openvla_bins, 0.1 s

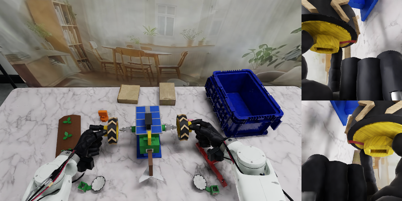R 154 107 734, -91 -41 -1, -1 3 -100, 40, tips -26 -128 201, -7 -172 193, -30 -137 94, -13 -136 82, 2 -128 80. L -172 123 718, 87 -50 5, -9 -5 99, 39, tips -41 140 189, -26 179 184, -29 139 86, -18 136 76, 1 130 70. Camera 715, 0 -68 -73

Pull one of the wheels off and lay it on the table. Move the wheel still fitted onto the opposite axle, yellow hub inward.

128 128 128 128 128 128 81 128 128 128 128 128 128 128 128 128 128 128 128 128 128 128 128 128 128 128 128 128 74 128 128 128 128 128 128 128 128 128 128 128 128 128 128 128
